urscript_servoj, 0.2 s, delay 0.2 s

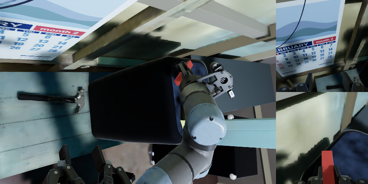R joints -71 -81 -80 -81 41 55, 557 -376 612, 53 -62 -58, -76 -65 0, 21. L joints -86 -63 -74 -85 80 9, 375 52 708, 73 -13 -67, -18 -98 -1, 54. Camera 429 209 1044, 10 -64 -76, -7 -76 64
servoj([-1.2387, -1.4103, -1.3911, -1.4203, 0.7120, 0.9551]) # right
rq_move(193) # right
servoj([-1.4982, -1.1057, -1.2972, -1.4847, 1.3899, 0.1647]) # left
rq_move(97) # left

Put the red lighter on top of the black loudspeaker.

servoj([-1.3670, -1.4374, -1.4408, -1.2823, 0.7420, 0.8753]) # right
rq_move(254) # right
rq_move(98) # left
